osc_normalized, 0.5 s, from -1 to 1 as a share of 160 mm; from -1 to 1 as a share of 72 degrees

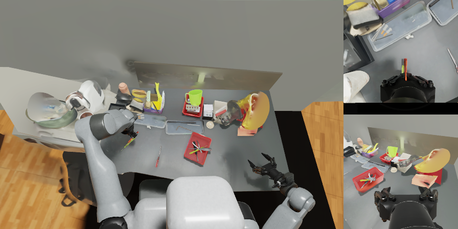R 299 -448 196, 74 32 -59, 39 -92 0, 89. L 477 253 65, 0 0 -100, -65 -76 0, 7. Camera 50 31 1386, 40 -2 -92, -3 -100 1

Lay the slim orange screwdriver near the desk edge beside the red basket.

[0.000, 0.000, 0.000, 0.000, 0.000, 0.000, -1.00, -0.104, -0.162, 0.141, 0.004, 0.001, -0.549, 1.00]
